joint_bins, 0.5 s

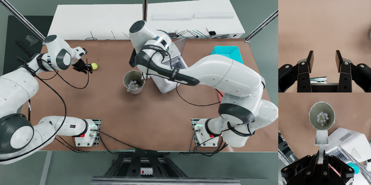R joints 66 21 -10 -73 -4 80 -19, 346 -40 391, -3 -26 -97, 96 -27 4, 19. L joints -4 -21 -1 -144 -9 122 0, 413 457 273, 0 -12 -99, -1 -99 12, 45. Camera -31 43 1066, 32 1 -95, 0 -100 -1

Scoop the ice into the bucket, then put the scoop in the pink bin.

124 82 128 75 122 143 127 1 128 128 128 128 128 128 128 128
